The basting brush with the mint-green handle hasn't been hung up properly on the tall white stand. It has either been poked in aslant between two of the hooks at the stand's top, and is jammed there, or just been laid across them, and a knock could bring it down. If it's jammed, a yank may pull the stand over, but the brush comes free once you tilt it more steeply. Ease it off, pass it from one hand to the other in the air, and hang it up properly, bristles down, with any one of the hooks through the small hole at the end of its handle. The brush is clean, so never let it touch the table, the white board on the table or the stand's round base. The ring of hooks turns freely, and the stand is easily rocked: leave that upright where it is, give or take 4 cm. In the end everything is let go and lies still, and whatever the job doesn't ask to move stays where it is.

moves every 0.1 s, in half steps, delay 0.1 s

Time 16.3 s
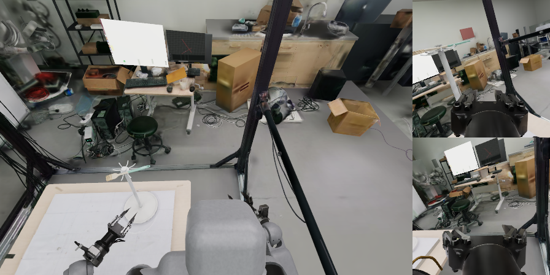C547 R542764390457534583589530534088e596761243 L416738353546509588582533453038e417738204

R434464509493494512500 L486430499528516506500
R434462509492496514500 L490460500516508505500
R434460509494496515500e526504563 L493490502
R434462506495494514500e529500566
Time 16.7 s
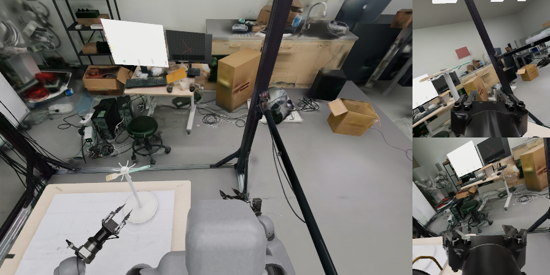C547 R528757392451535580584542534088e598764254 L415730353552500585578541452038e414741207

R435462507493496512500
R435460507493496512500
R434458506494494515500e498510568
R435462504494494515460e494508565
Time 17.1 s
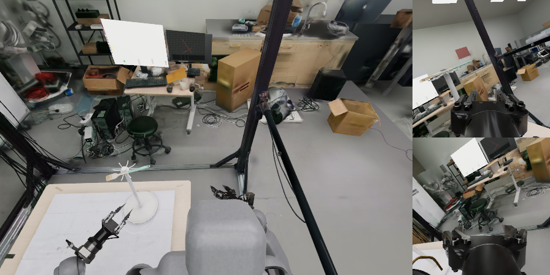C547 R515750393445534576578552533088e598767268 L415730353552500585578541452038e414741207

R438462504492496514460
R436462503491496516460
R436460503493496517477e489504566
R437464501491496516489e505492568
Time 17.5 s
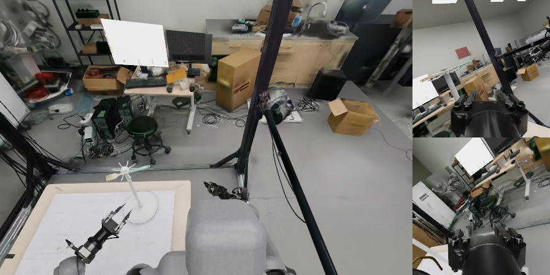C547 R502742394439532573570564531038e592770280 L415730353552500585578541452038e414741207

R437468501492494514500
R436464500493494517500
R438466500490496517500e485494561
R437464498489496519500e497486565
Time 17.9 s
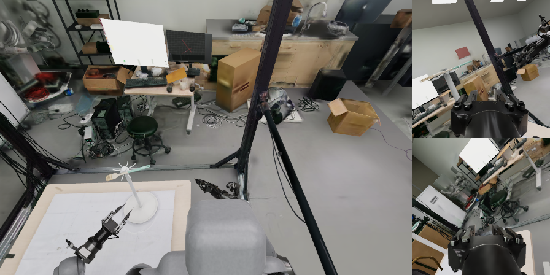C547 R490736393433529569562572530035e589770290 L415730353552500585578541452038e414741207

R438468497490494517500
R436468496489494519500
R436468496489496519500e469498546
R435468494489496519500e476492547
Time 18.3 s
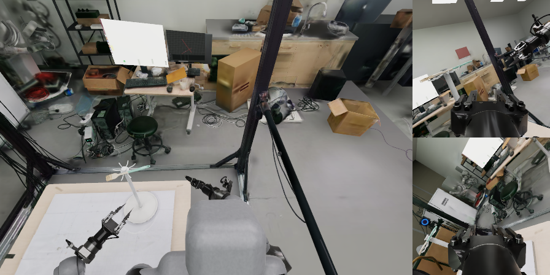C547 R475728392426524563548584524035e582770301 L415730353552500585578541452038e414741207

R436470493489494519500
R435470490486494522500
R437472491486494522500
R435472490486494522500e472496529
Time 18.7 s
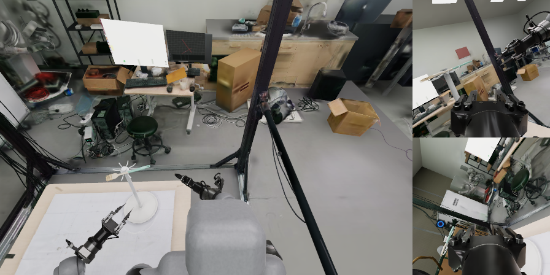C547 R462721390421518558534592518035e575770308 L415730353552500585578541452038e414741207

R434472492485494524500e481490533
R462486497492496511500
R467490498492496511500
R461484496490496517500e494492518
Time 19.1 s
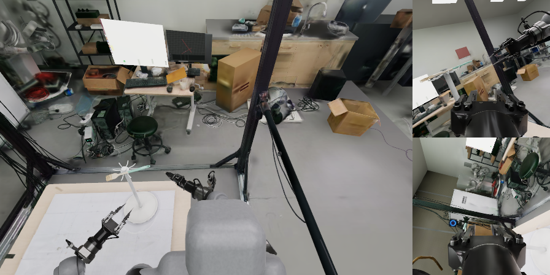C547 R452717389417512554521597511035e570769312 L415730353552500585578541452038e414741207

R459486495491496516500e504486525
R478496499496498505500
R481496499495498506500
R478492499493498510500e509488519
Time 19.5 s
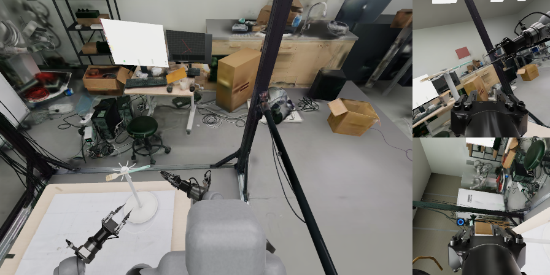C547 R446714388415507552513599507035e570768315 L415730353552500585578541452038e414741207

R478494496494498508500e517482525
R484496501498498506500
R486496499496498505500
R487498501496498505500e510488517
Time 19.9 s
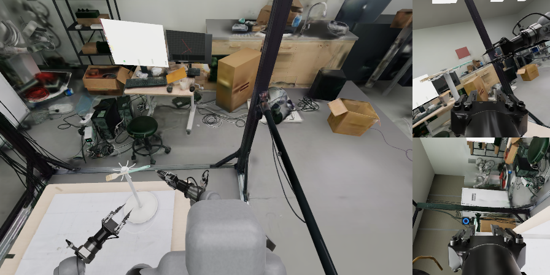C547 R442713387414505550507600504035e571766318 L415730353552500585578541452038e414741207

R487496498496498505500e516484522
R489500502498500503500
R488498499
R494500501e507492510
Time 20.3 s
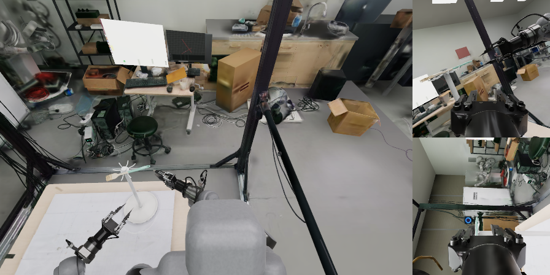C547 R440712387413503549504600502035e572764320 L415730353552500585578541452038e414741207

Re512490511
hold
hold
hold
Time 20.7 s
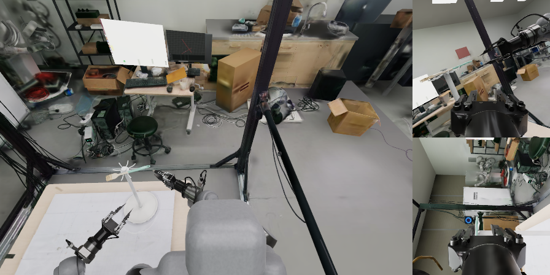C547 R440712387413503550504600502035e571763322 L415730353552500585578541452038e414741207

hold
R486490509496500505500
R473480520497498508500
R469482522498498506495e485480534
R475490521498500503495e497474538
R479494515
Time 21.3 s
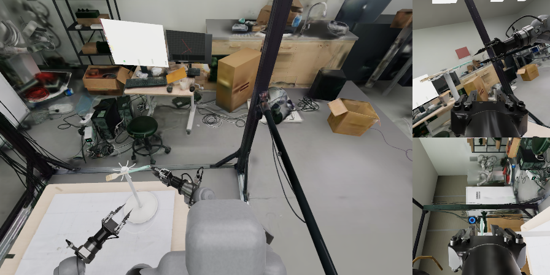C547 R434709391413500549499600500031e568761326 L415730353552500585578541452038e414741207

R487498508
R488498506500500500494
R487500508500500500494e511476525
R487500508e515470531
